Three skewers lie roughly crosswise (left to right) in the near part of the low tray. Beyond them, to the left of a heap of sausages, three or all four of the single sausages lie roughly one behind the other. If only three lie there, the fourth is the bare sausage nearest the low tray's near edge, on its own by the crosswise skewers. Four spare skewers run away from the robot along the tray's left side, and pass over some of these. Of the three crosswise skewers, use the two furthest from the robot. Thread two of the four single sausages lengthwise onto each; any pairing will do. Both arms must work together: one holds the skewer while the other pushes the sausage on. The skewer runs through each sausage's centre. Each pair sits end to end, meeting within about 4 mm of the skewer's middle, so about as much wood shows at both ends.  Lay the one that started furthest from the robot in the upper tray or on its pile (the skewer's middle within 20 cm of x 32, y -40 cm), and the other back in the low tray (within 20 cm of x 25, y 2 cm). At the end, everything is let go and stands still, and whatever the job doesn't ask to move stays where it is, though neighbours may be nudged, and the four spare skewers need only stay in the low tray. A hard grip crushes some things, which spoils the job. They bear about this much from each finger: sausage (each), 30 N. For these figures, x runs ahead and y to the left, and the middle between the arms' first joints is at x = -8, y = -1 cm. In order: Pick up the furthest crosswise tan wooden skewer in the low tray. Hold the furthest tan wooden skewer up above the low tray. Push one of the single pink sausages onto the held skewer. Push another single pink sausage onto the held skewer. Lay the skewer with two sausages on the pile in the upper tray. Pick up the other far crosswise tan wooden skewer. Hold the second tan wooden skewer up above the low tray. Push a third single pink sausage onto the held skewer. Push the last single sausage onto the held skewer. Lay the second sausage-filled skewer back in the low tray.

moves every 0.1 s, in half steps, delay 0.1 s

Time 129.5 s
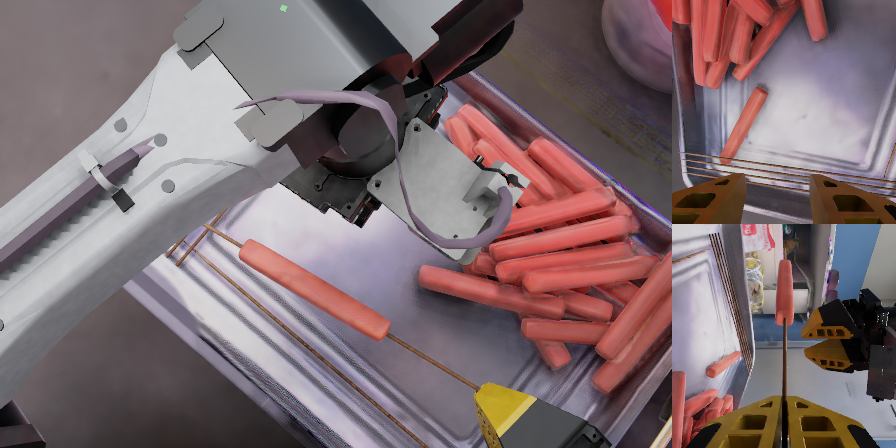C575 R522656260432500573501400501001 L504651299514598512440518422031

L512548537489532509500
L512556540488536510500
L512558545489540509500
L512550540490534507500
L508556538489534509500
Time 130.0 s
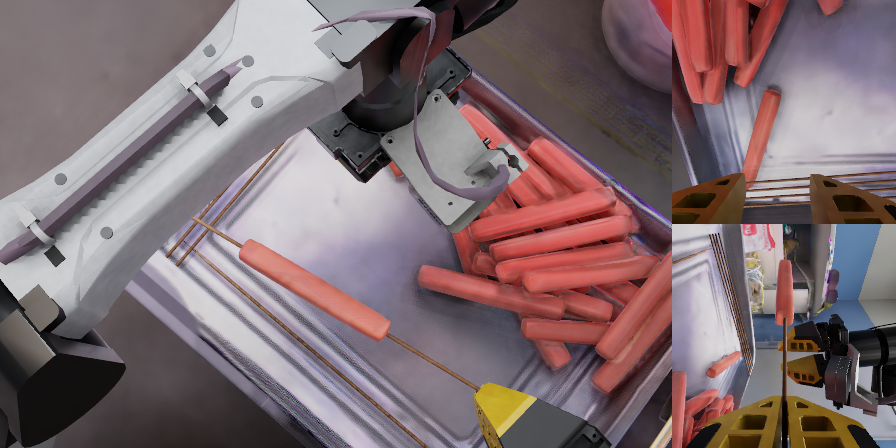C575 R522656260432500573501400501001 L507660308508599506425510435031

L510550537491534508500
L511550538491534508500
L505540526492524505500
L501538521493518504500
L500532519495514503500
